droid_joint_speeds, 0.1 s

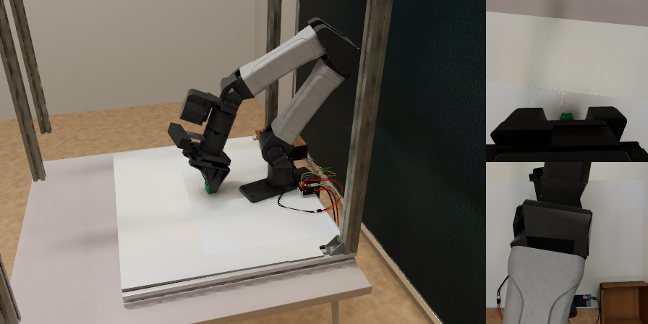R joints 65 56 25 -37 -8 -16, 59 155 17, 3 40 -92, 99 -12 -2, 22. Camera -852 577 655, 76 -42 -50, -49 -87 -1

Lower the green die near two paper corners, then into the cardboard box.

[0.85, -0.26, 0.09, -0.24, 0.31, 0.67, 0.88]
